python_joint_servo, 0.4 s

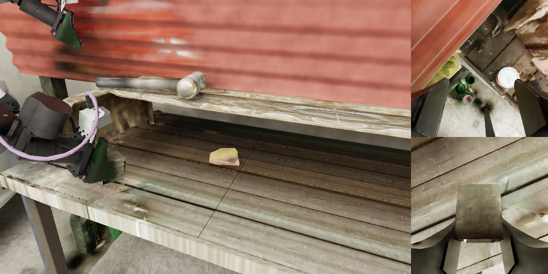R joints -12 73 22 16 -36 -13, 316 -226 68, 78 42 -46, 41 -90 -13, 46. L joints 17 58 75 -50 14 10, 276 295 309, 84 0 -54, 0 -100 -1, 87. Camera 337 -847 408, 32 85 -41, 94 -35 0
right.servo_j([-0.218, 1.272, 0.386, 0.287, -0.621, -0.231])
right.gripper.move(0.046)
left.servo_j([0.297, 1.011, 1.303, -0.880, 0.248, 0.167])
left.gripper.move(0.087)

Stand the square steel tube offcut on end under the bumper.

right.servo_j([-0.097, 1.457, 0.882, -0.453, -0.187, 0.183])
right.gripper.move(0.003)
